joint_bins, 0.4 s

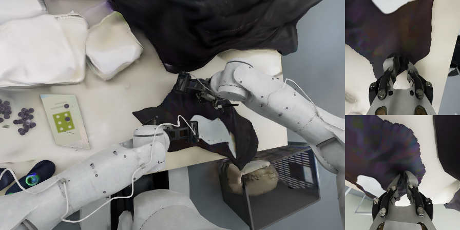R joints -20 -60 -7 -78 -28 -16 69, 386 -157 25, -5 -3 -100, 96 -29 -4, 6. L joints 61 -64 -19 -100 66 -19 -53, 236 -22 23, 5 -45 -89, -100 -8 -2, 9. Camera 309 192 717, -1 -33 -94, 0 -94 33

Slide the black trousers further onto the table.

126 127 128 132 126 126 126 13 128 124 129 134 131 128 131 17
